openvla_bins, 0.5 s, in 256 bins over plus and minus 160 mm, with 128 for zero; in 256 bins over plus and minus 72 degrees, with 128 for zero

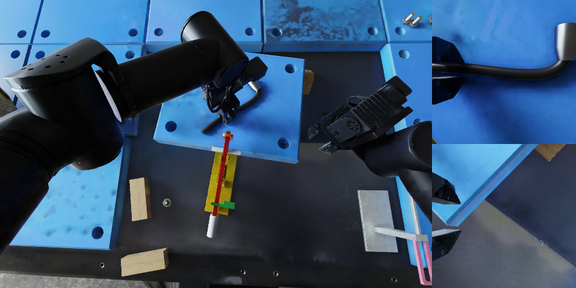R 293 -9 620, 7 22 97, 57 79 -22, 36. L 28 -89 731, 6 24 97, 57 79 -23, 16. Camera 764, -4 -24 -97

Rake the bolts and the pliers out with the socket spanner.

127 128 128 128 128 128 90 128 126 127 128 128 128 111
